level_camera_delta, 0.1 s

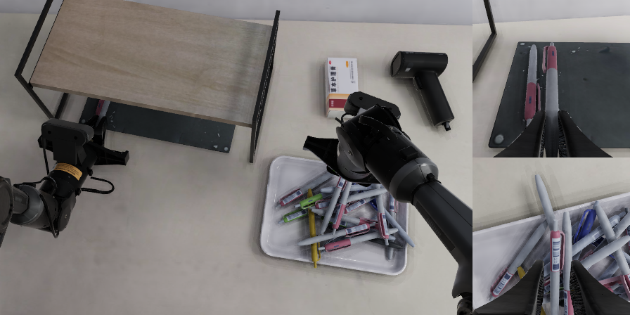R 189 767 283, 9 98 18, 91 -1 -41, 21. L -262 839 401, 20 37 91, 98 1 -22, 9. Camera 877, 0 93 37, 100 0 0

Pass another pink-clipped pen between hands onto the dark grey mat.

R501499504502499500499 L500502501499499500491
